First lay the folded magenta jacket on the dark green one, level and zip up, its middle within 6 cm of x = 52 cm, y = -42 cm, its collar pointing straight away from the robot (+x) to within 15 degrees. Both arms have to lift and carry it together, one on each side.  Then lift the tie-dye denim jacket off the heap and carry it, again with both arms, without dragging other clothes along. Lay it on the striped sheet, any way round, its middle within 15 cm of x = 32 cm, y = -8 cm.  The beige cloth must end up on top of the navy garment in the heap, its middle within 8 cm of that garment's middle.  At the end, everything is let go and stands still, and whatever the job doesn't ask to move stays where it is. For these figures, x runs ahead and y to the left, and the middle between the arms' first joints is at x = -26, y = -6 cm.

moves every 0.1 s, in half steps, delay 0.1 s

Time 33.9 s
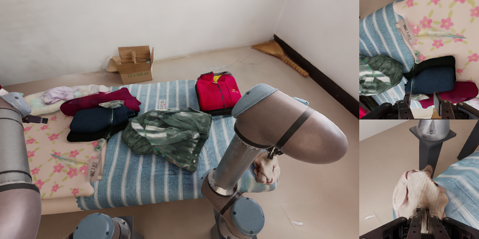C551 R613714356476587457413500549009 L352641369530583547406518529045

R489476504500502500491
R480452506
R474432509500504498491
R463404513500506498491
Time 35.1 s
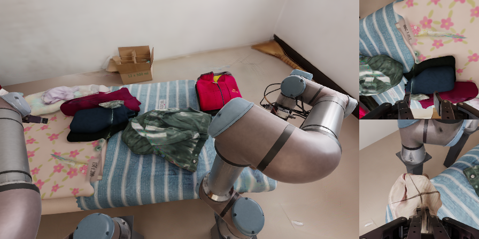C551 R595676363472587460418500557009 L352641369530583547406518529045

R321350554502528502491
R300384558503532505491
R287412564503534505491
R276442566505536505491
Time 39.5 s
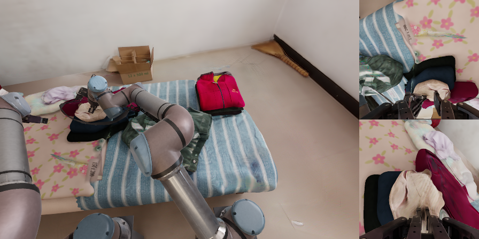C551 R370688429453583532522476595009 L352641369530583547406518529045

R502506502
R502504500
R502504500
R502504500498502500536
R502504500498502500536
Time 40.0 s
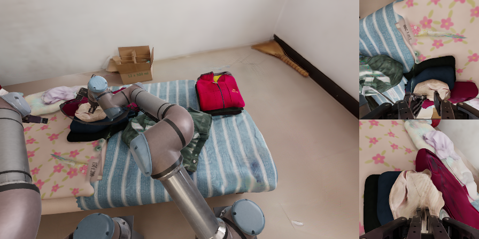C551 R370688429453583532522476595009 L352641369530583547406518529045

R502504500498502500536
R502504500500500500536
R507490497500500500523
R513476494500500500508
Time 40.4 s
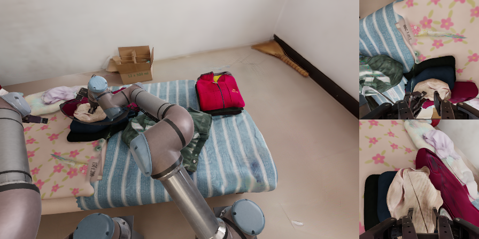C551 R370689429454583531522477595041 L352641369530583547406518529045

R525448484
R537418476
R560400464
R578388454
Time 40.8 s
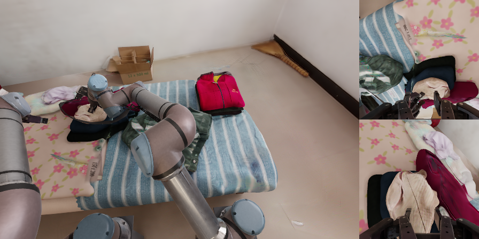C551 R372684427454583531522477595045 L352641369530583547406518529045

R599394441
R615400432
R621412429
R623420430
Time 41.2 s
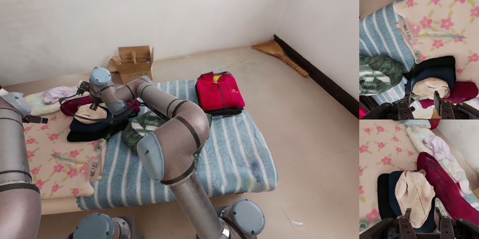C551 R382672421454583531522477595045 L352641369530583547406518529045

R607434439
R594444446
R564460463
R541474477
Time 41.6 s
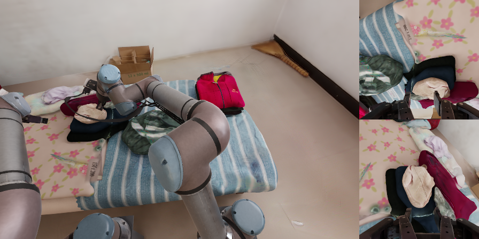C551 R395664413454583531522477595045 L352641369530583547406518529045

R523484488
R513490494
R507492497
R504492501
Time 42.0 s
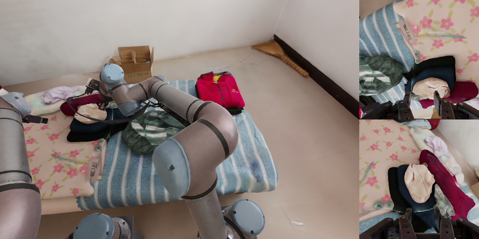C551 R399662411454583531522477595045 L352641369530583547406518529045

R504494501
R502496500
hold
hold
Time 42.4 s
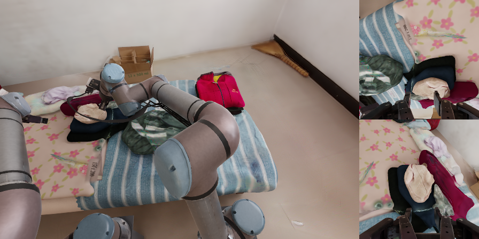C551 R400661411454583531522477595045 L352641369530583547406518529045

hold
hold
hold
hold
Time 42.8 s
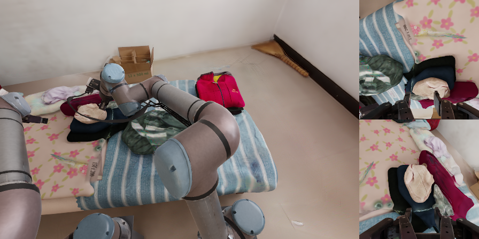C551 R400661411453583532522476595045 L352641369530583547406518529045

hold
hold
hold
hold
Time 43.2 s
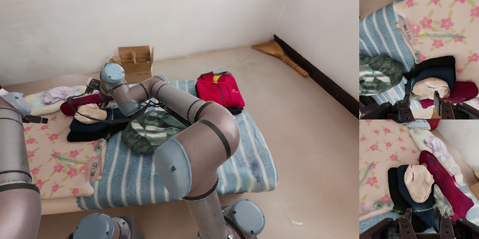C551 R400661411453583532522476595045 L352641369530583547406518529045

hold
hold
hold
hold
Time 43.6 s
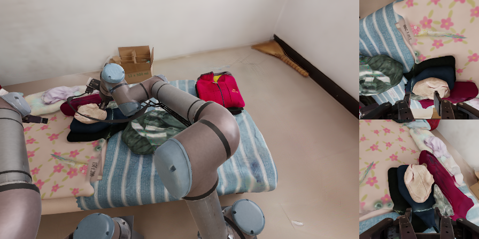C551 R400661411454583531522477595045 L352641369530583547406518529045

done
